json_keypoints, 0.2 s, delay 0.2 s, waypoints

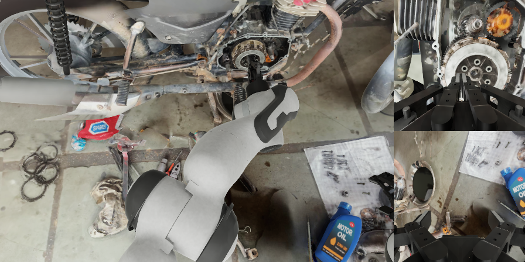R 291 -459 437, 55 10 -83, -75 -38 -55, 85. L 758 -169 436, 100 6 0, 0 0 -100, 1. Camera 79 53 1233, 46 -3 -89, -3 -100 2
{"right": {"points": [224.2, -471.3, 536.0, 329.9, -439.6, 465.5, 251.5, -479.3, 408.2]}, "left": {"points": [637.9, -175.9, 436.3, 757.6, -168.8, 425.4, 757.7, -168.8, 446.6]}}

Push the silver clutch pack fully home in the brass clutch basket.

{"right": {"points": [224.7, -471.1, 536.1, 330.1, -438.6, 465.6, 252.0, -478.9, 408.3]}, "left": {"points": [651.4, -177.3, 432.9, 771.2, -172.2, 422.6, 771.3, -172.2, 442.6]}}
